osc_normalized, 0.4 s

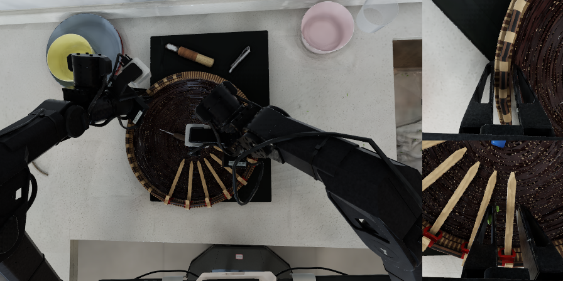R 330 -3 66, 2 26 -97, 99 -13 -1, 20. L 455 185 47, 31 -35 -88, -74 -67 0, 14. Camera 297 -26 706, 6 9 -99, -6 -99 -10

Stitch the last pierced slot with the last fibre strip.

[-0.165, -0.364, 0.088, 0.005, 0.004, -0.213, 0.49, 0.000, 0.000, 0.000, 0.000, 0.000, 0.000, 1.00]
